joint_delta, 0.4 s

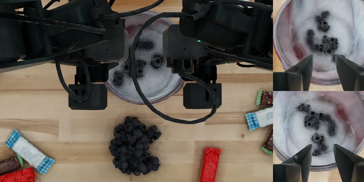R joints -15 95 63 -28 -7 -12, 76 -74 98, 0 50 -87, 100 0 0, 28. L joints 13 104 71 -28 7 11, 75 35 98, 0 -51 -86, -100 0 0, 29. Camera 2 -1 713, 2 -1 -100, 0 -100 1

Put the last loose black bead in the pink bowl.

R479474497447493477501 L523465487447506521501
